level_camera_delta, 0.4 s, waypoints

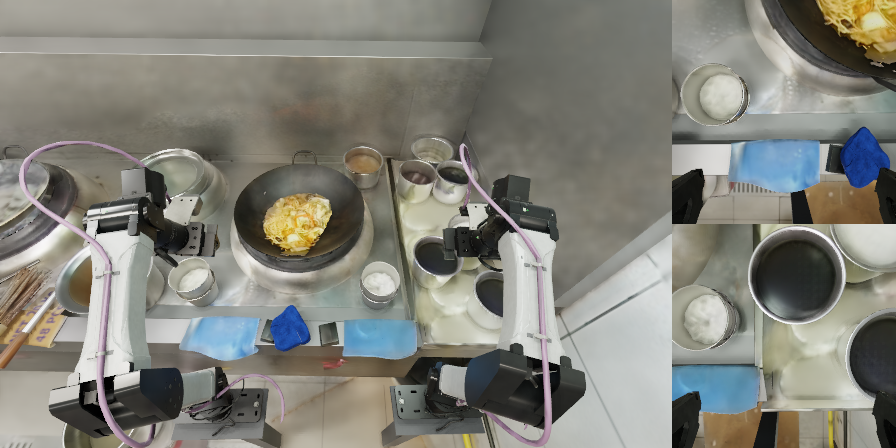R 310 581 407, 1 91 42, 100 0 -2, 90. L -316 551 398, 1 89 46, 100 -1 -1, 90. Camera 917, 0 77 64, 100 -1 0

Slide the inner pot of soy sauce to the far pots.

R552605529493442497500
